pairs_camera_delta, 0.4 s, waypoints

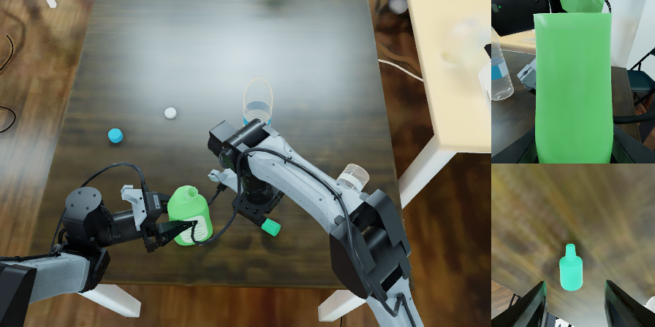R 38 102 868, 14 55 83, 57 -73 38, 51. L -111 93 792, 95 -20 25, 30 83 -47, 41. Camera 883, 1 -45 -89

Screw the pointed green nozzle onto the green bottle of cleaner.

R: position x=+5 y=+5 z=+2 rotation rx=-1.6 ry=+2.0 rz=-1.5 grip=+1 | L: grip=-11
